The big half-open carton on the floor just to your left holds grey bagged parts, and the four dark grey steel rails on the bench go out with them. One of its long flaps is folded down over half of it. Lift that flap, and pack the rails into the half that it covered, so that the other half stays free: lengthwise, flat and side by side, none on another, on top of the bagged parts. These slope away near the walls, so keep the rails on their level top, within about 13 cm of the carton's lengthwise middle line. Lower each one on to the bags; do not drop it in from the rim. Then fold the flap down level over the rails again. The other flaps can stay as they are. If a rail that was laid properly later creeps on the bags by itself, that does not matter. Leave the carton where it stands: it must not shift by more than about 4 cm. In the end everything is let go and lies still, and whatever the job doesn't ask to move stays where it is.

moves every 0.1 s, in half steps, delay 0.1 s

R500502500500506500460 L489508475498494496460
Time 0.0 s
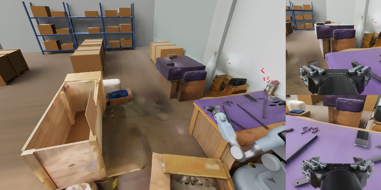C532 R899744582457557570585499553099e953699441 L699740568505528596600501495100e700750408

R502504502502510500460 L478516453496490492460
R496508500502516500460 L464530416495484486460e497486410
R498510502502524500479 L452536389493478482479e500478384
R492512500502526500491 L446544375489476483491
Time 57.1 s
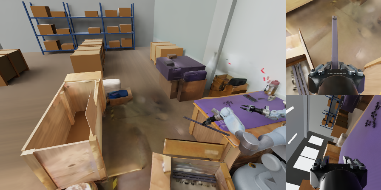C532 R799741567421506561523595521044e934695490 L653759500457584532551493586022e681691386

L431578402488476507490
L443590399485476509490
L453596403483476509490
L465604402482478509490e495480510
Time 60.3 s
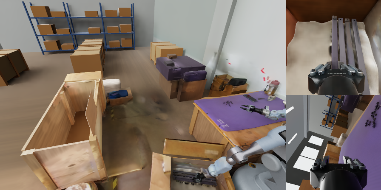C532 R799741567421506561523595521044e934695490 L636894430449585506513500599021e695744406

L502502494
L500500494
L500500498
hold
hold
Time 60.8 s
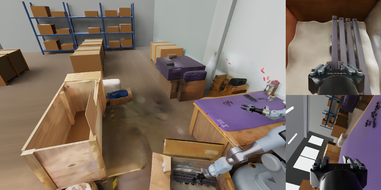C532 R799741567421506561523595521044e934695490 L636894429449586506513501599022e694743406

hold
L500500500500500498514
L500500500500500498509
L498472500502500500507
L502450502
L506412502e452416455
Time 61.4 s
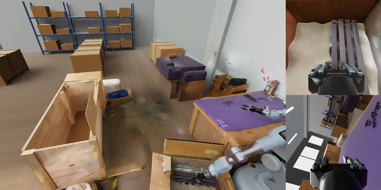C532 R799741567421506561523595521044e934695490 L635886429448585506513501599029e690735403

L517390513e450396451
L526376529
L538378540
L546380546
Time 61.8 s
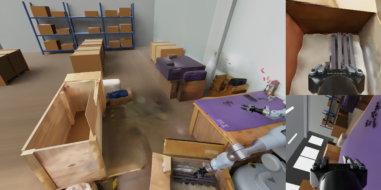C532 R799741567421506561523595521044e934695490 L637864432448585505512501599029e682717397

L541378552
L541378552
L537378554
L535376552
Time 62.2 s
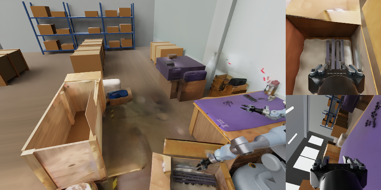C532 R799741567421506561523595521044e934695490 L642839440448585505512501599029e679696394

L535376552
L537376552
L537376552
L533376556
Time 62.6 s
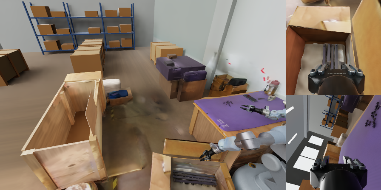C532 R799741567421506561523595521044e934695490 L648810450448586505512501599029e681679389

L529376560
L522396585504510496500
L512414609504516494500e502496498
L496452618506518494500
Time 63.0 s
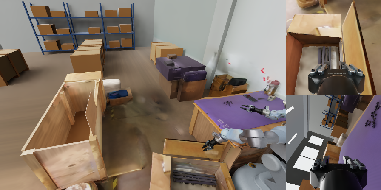C532 R799741567421506561523595521044e934695490 L652791467451587510520499598029e681676388

L484484619506520494500
L483510595504518494500
L480510583504514496500
L485510555502508496500
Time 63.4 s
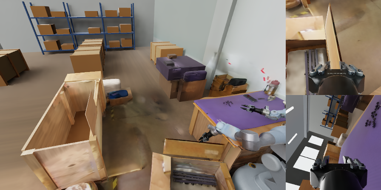C532 R799741567421506561523595521044e934695490 L649792484456588518531497595029e680683390

L490508538502506498500
L493502518
L500502506
hold
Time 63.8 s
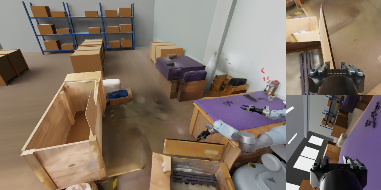C532 R799741567421506561523595521044e934695490 L648793489457588519533496594029e679689392

hold
hold
L502526502500500498526
L500550502500500498526
L499574476500500498519
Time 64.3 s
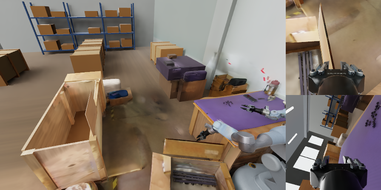C532 R799741567421506561523595521044e934695490 L648797490457588520533495594050e679689393

L494582454500502500506
L487550409498504500500
L484516381500506498500
L477504367500506500500
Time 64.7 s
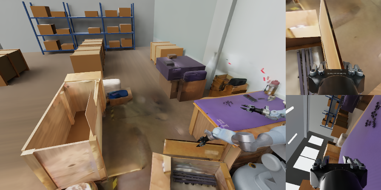C532 R799741567421506561523595521044e934695490 L645805474459587526537490592055e680680391

L487522365498508498500
L491540367498508498500
L489550369498506498500
L489564375498506498500
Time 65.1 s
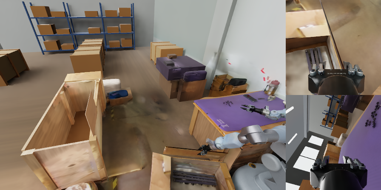C532 R799741567421506561523595521044e934695490 L643811454461587530542488590055e682668390

L484570383498506498500
L486584393498506498500
L487592403500506498500
L488602417500508498500
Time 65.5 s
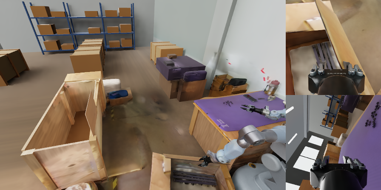C532 R799741567421506561523595521044e934695490 L641826436464587534546485587055e681675392

L488608425500508500500
L489600445500506500500
L492592456498504500500
L489576473500504500500
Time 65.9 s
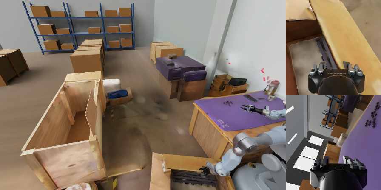C532 R799741567421506561523595521044e934695490 L639848425467587537551483585055e679694393

L493568480500504500500
L493550484500504500500
L497536486
L497496490
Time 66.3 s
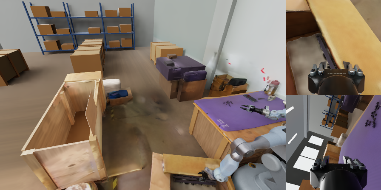C532 R799741567421506561523595521044e934695490 L639857423468587538552483583055e679701393

L500464494
L498432494
L504418494
L506424496
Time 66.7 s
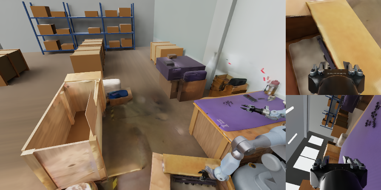C532 R799741567421506561523595521044e934695490 L638845423468587538553483583055e679694393

L508438498
L508460498
L504472496
L506488496
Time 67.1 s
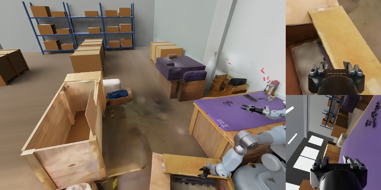C532 R799741567421506561523595521044e934695490 L638836423468587538553483583055e679683393

L504496496
L504502496
L504502496
L504502496
L502500498
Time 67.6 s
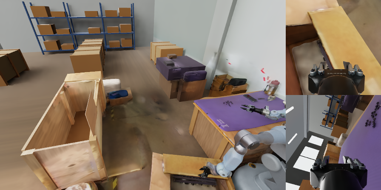C532 R799741567421506561523595521044e934695490 L638835423468587538552483583055e679682393

hold
hold
hold
hold
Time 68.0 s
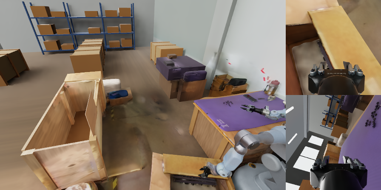C532 R799741567421506561523595521044e934695490 L639835423468587538552483584055e679682393

hold
hold
hold
hold
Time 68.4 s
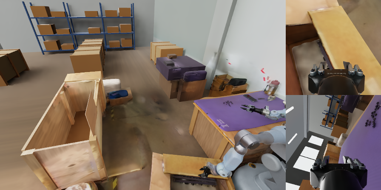C532 R799741567421506561523595521044e934695490 L638835423468587538552483584055e679682393

hold
hold
hold
hold
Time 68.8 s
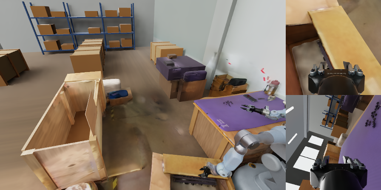C532 R799741567421506561523595521044e934695490 L638835423468587538552483584055e679682393

done
